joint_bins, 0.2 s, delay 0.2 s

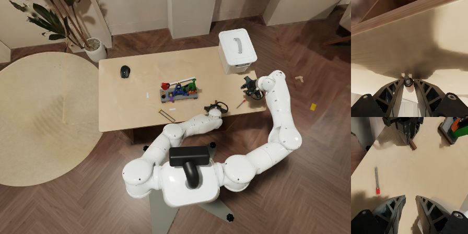R joints -21 -26 22 -64 -9 -41 66, 516 -407 181, 29 26 -92, 71 58 39, 24. L joints 35 -116 11 -33 76 -5 -43, 495 -262 13, 67 -24 -71, 25 96 -9, 14. Camera -32 48 1280, 33 -1 -94, -5 -100 0

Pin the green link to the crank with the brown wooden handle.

128 128 128 128 128 128 128 72 123 134 125 114 126 127 119 0
